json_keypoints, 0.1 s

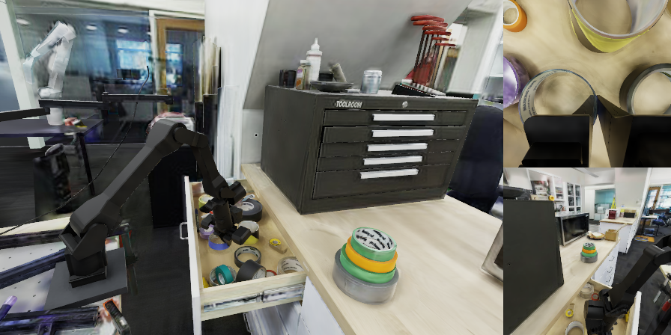R 397 158 -122, 22 6 -97, 46 -89 4, 2. Camera 96 -539 459, 45 82 -35, 88 -46 5
{"arm": {"points": [370.2, 150.5, -5.2, 391.5, 167.8, -122.5, 401.5, 148.5, -121.6]}}

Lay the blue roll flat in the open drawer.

{"arm": {"points": [370.7, 151.9, -10.3, 392.6, 167.4, -127.7, 401.7, 149.6, -126.6]}}
